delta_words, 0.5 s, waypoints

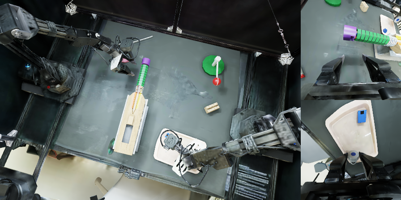R 144 870 -28, -4 100 2, 66 1 75, 35. L -83 861 380, 68 68 -29, -14 -27 -95, 60. Camera 936, 0 97 25, 100 0 0

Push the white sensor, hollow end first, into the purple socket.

R left 26 up 55 away 196 tipnear 10 cw 20 tipleft 16 close 35 L open 1
